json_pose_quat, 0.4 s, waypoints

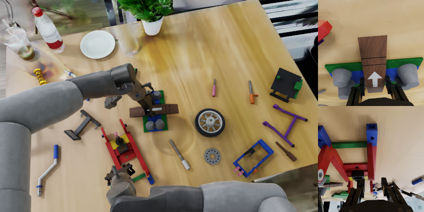R 266 169 67, 42 27 -87, -55 84 -1, 33. L 513 86 21, 6 -34 -94, 98 19 0, 40. Camera 123 25 878, 43 4 -90, 10 -100 0
{"right": {"position": [0.266, 0.169, 0.067], "rotation": [0.249, -0.276, 0.926, 0.071], "gripper": 0.033}, "left": {"position": [0.513, 0.086, 0.021], "rotation": [0.134, 0.625, 0.761, -0.111], "gripper": 0.040}}

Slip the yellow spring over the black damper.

{"right": {"rotation": [0.248, -0.276, 0.926, 0.070], "gripper": 0.034}, "left": {"position": [0.497, 0.085, 0.023], "rotation": [0.136, 0.624, 0.761, -0.113], "gripper": 0.000}}
